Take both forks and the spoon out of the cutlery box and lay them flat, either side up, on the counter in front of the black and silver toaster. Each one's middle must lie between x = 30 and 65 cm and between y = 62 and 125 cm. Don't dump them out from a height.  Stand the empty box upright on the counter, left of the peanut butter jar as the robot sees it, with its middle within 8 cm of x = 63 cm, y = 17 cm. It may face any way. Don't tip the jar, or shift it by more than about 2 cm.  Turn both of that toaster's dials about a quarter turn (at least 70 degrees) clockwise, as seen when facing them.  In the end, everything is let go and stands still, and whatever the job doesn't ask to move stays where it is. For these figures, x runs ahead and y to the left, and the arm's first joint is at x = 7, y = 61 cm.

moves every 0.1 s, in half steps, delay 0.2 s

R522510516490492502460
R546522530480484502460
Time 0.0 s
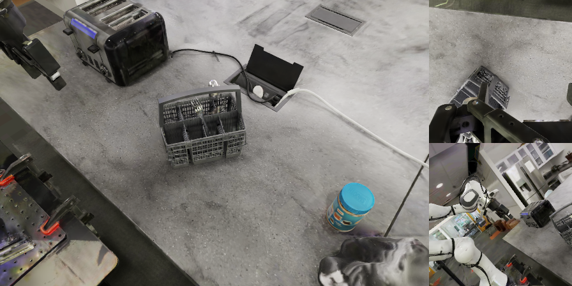C553 R418610366523597497421520558088e324530279

R556524538476480502460
R574526552470476502462
R584528560466472504471
R578524558470474504481
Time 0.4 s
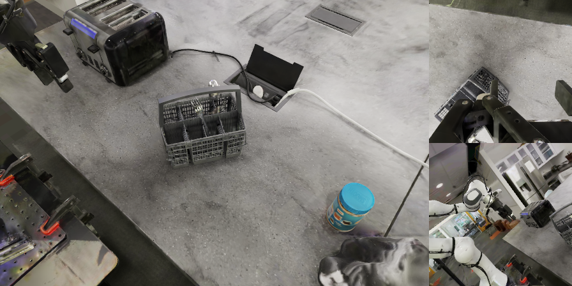C553 R421613368522597492418523552062e328526284

R582526562468474504491
R586528562466472504500
R578522556470474502500
R582526556468472502500
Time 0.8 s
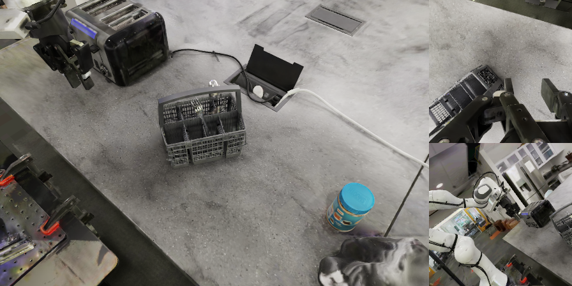C553 R431618375522595479411528536038e343517301

R586526556466472504500
R574518546470476504500
R576520546466474504500
R582522548462472504500
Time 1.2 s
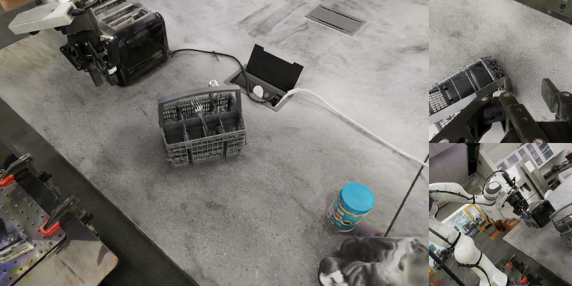C553 R440622381524593470407531522038e354515314

R570516540468476502500
R574520544466476504500
R578524546464472504500
R566516538470478502500
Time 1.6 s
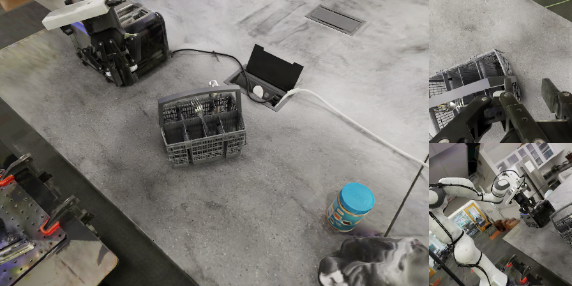C553 R449626387526588460405531506038e365517327

R570520542470478502500
R576522544470478502500
R576520542472478502500
R582526544472480502500
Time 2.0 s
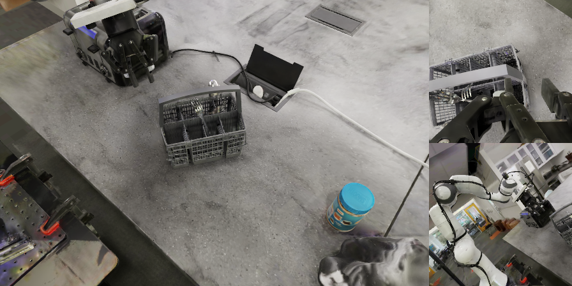C553 R458631391530582451405529490038e374521338

R586530544472480502500
R590532545472480502500
R576524538478484502500
R570522534478486500500
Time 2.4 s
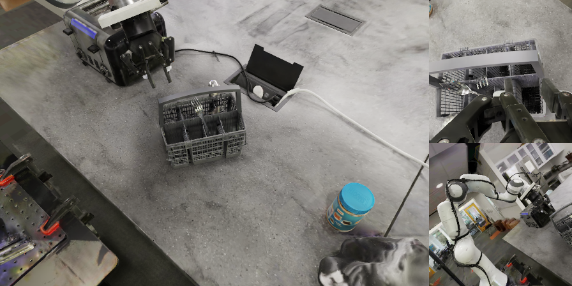C553 R468636396534576445406526477038e382527347

R562516528480488500500
R556510524482488500500
R550506522484488500500
R544502518486490498500
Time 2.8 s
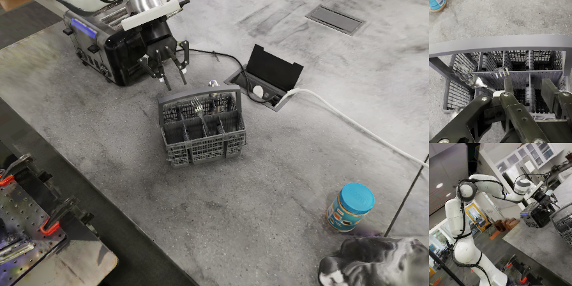C553 R477642401537571441408522468038e389535355

R538498514488492498500
R534496512488494498500
R532496512490494498500
R530496512490494498500
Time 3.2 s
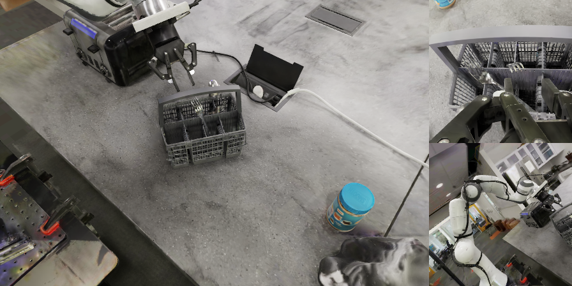C553 R481645402539569439409520463038e392539359

R530496510490494498500
R526494508490494498500
R520490506492496498500
R516488506494498498500
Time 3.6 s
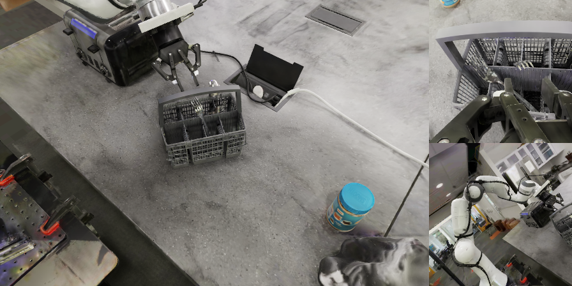C553 R484646403541568438410519461038e393541361

R514484504494498498500
R512484504
R512484504
R510488504
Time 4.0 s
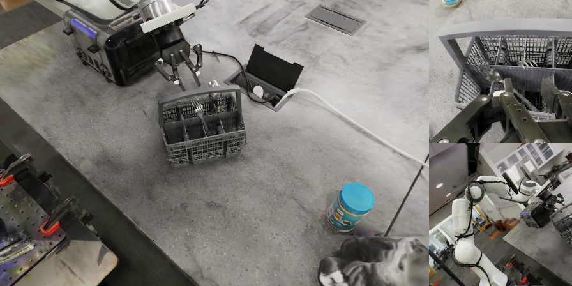C553 R484646403541567438410518461038e394542361

R506494502
R504498500
hold
hold
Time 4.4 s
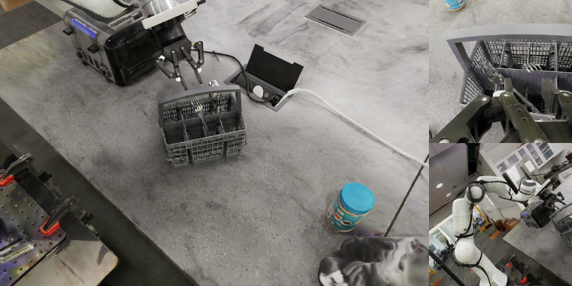C553 R486644404542565437410518459038e394543362

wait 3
R500514476
R500526458
R500534450
R504540452
R508538460506498500500
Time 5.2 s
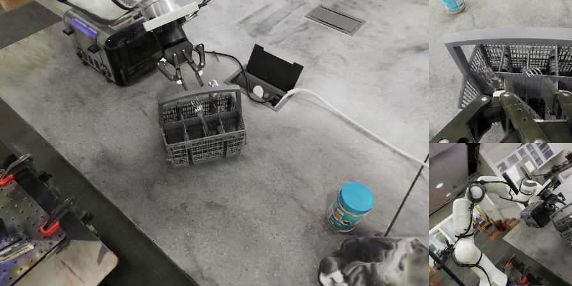C553 R486646400541564435410517459038e394543362

R508534468508498498500
R504526478508500498500
R502522484508500498500
R500522488510500498500
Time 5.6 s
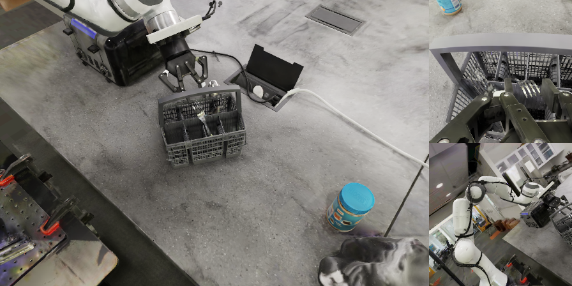C553 R488650395541563435410515458038e395543361

R502524488510500498500
R504524484508500496500
R504524484508502496500
R504526484508502496500
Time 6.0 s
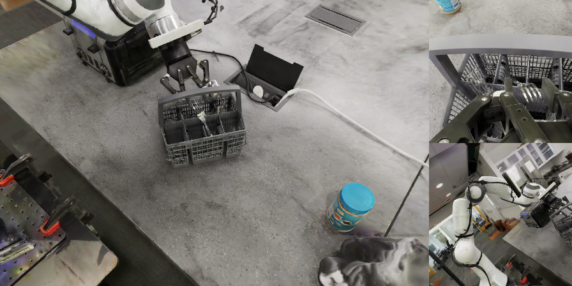C553 R489651394541564435411515458038e396543361

R500524490510502498500
R498520492510502498500
R498516496508500498500
R496514498508500496500
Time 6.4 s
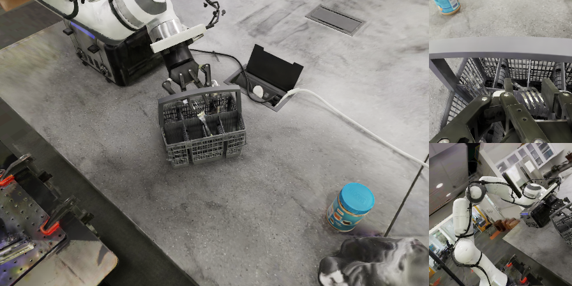C553 R490653392541564435410515458038e397543360

R496512498508500496500
R494510496508502498500
R496504496
R496498496
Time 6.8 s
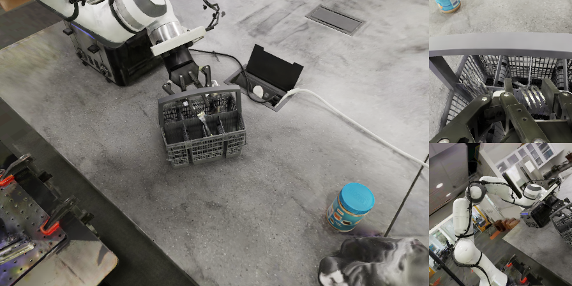C553 R490655392542565436411517459038e397543360

R496494498
R494492500
R494494502
R496498502
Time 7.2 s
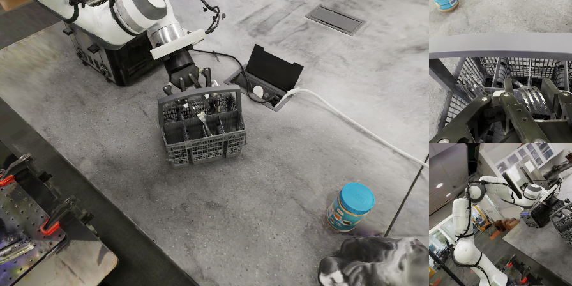C553 R490655391542566437410518460038e397543359

hold
hold
hold
hold
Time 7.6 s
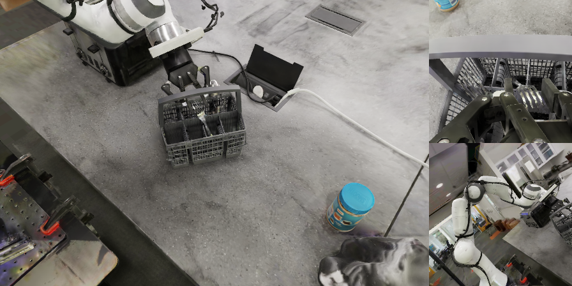C553 R490655391542566437410518459038e396542359

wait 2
R500502502498500500462
R500502502498500500462
R500500500498500500464
R502500500498500500474
R500502500498500500479
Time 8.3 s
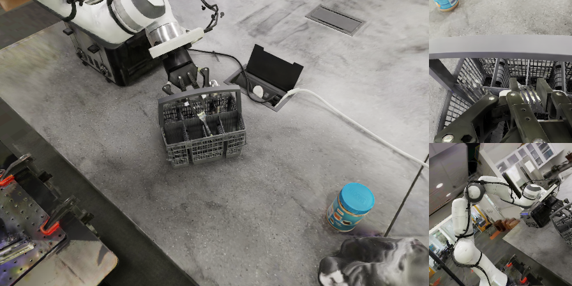C553 R490655392542566438411518459024e397542359

R500502500498500500479
R500482506496508502479
R500464512496516502490
R494440522492516500490
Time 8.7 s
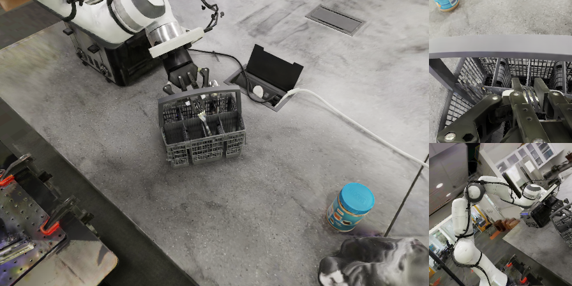C553 R490654391542566437410518459021e396542359

R490424532492514498490
R482414540490506494490
R476408544488502494490
R468390548492496494490
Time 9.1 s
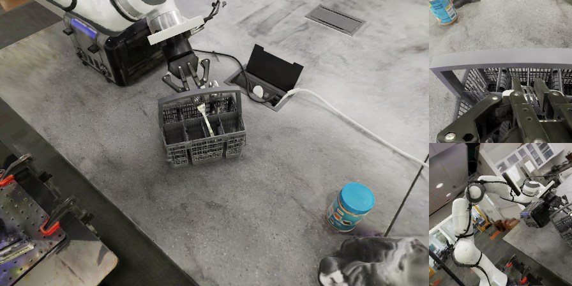C553 R489645394540562432409520465021e395542360

R464370550494492496490
R450366558502488502490
R438370566508486508490
R428406568514486516490
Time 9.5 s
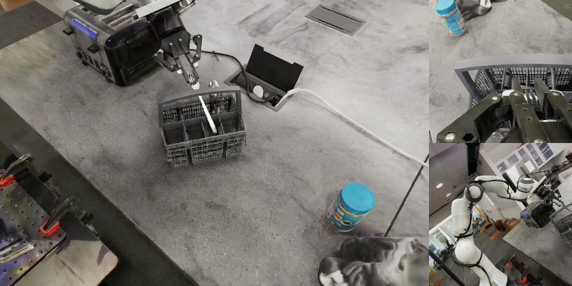C553 R485633401543558431410522463021e391540362

R420440564518488522490
R420466562518490524490
R438480544514492520490
R436492542514492520490
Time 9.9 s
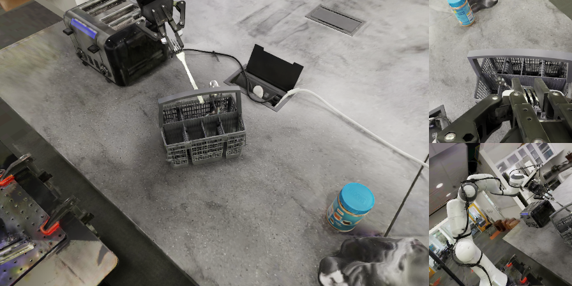C553 R475619412545565438411522459021e385535359

R430500542518490522490
R420504548522488526490
R436500538518488520490
R432510528522486522490
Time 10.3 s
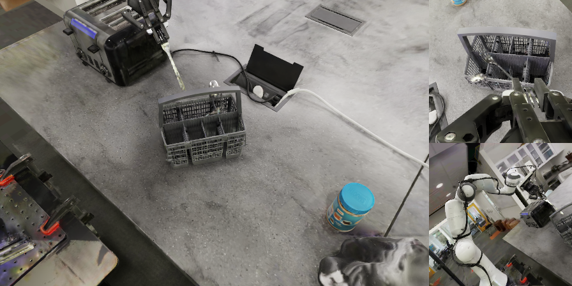C553 R464619421539574446411517458021e382532357

R426522522526486526490
R434524514524486524490
R434528506530484528490
R434532502534482532490
